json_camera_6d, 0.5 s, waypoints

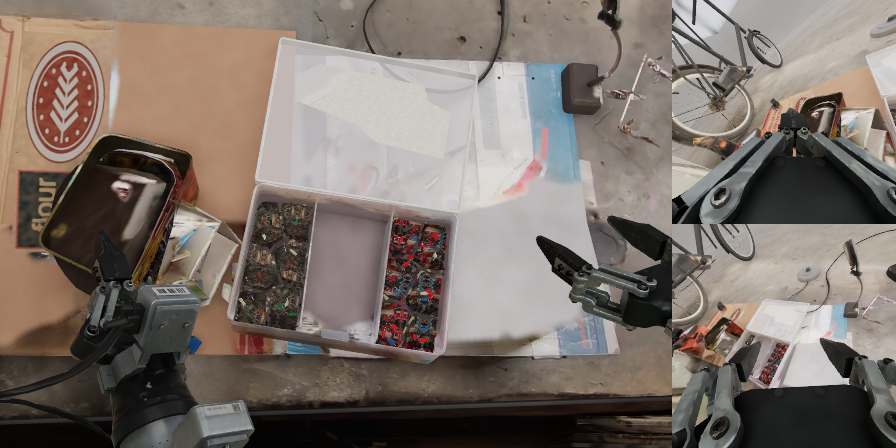R 213 6 676, -46 -47 75, 88 -20 42, 83. L -206 12 673, -39 -78 49, 76 2 65, 0. Camera 849, 8 -33 -94
{"right": {"position": [0.213, 0.006, 0.676], "rotation": [0.046, -0.857, -0.514, 0.885, -0.204, 0.419], "gripper": 0.083}, "left": {"position": [-0.206, 0.012, 0.673], "rotation": [0.515, -0.626, -0.586, 0.762, 0.022, 0.647], "gripper": 0.000}}

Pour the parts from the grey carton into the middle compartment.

{"right": {"position": [0.213, 0.006, 0.676], "rotation": [0.045, -0.857, -0.514, 0.885, -0.204, 0.419], "gripper": 0.082}, "left": {"position": [-0.174, 0.036, 0.713], "rotation": [0.833, -0.350, -0.428, 0.514, 0.204, 0.833], "gripper": 0.000}}
